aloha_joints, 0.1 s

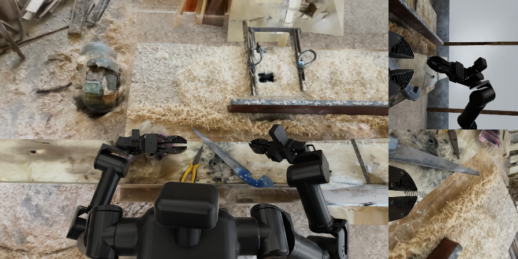R joints 18 -46 -23 -139 -14 64 62, 357 -274 91, 37 56 -74, 78 -62 -8, 7. L joints 1 27 -12 -109 25 7 -71, 344 17 134, 0 -100 0, -100 0 1, 17. Camera 11 -5 1263, 33 -2 -94, 0 -100 2
[0.013, 0.468, -0.204, -1.907, 0.429, 0.122, -1.244, 0.16, 0.310, -0.800, -0.393, -2.434, -0.246, 1.119, 1.091, 0.06]

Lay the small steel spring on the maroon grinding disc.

[0.012, 0.463, -0.212, -1.915, 0.421, 0.126, -1.234, 0.15, 0.363, -0.628, -0.401, -2.444, -0.284, 0.926, 1.092, 0.00]
